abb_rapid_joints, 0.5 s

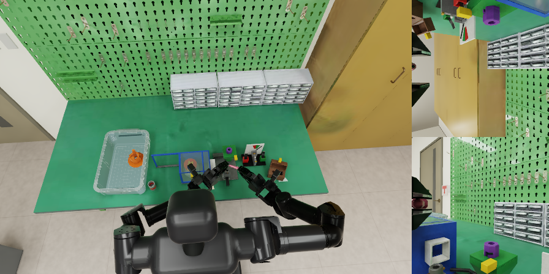R joints -2 -82 53 -112 -146 0 39, 410 -262 228, 77 64 -3, -1 -3 -100, 12. L joints -26 19 -72 -96 121 -15 -3, 442 -181 230, 60 -80 -1, 0 0 100, 34. Camera -109 -39 1425, 53 -3 -85, -8 -100 -1
T_ROB_R: MoveAbsJ [-1.9,-81.6,52.9,-111.6,-145.8,-0.3,39.3], vmax, fine, tool0;
T_ROB_R: g_MoveTo 11.7;
T_ROB_L: MoveAbsJ [-25.9,18.9,-71.6,-95.5,121.4,-14.5,-2.8], vmax, fine, tool0;
T_ROB_L: g_MoveTo 33.5;

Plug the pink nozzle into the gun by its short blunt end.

T_ROB_R: MoveAbsJ [-0.3,-75.7,49.0,-112.8,-143.4,-2.3,34.4], vmax, fine, tool0;
T_ROB_R: g_MoveTo 0.0;
T_ROB_L: g_MoveTo 34.3;
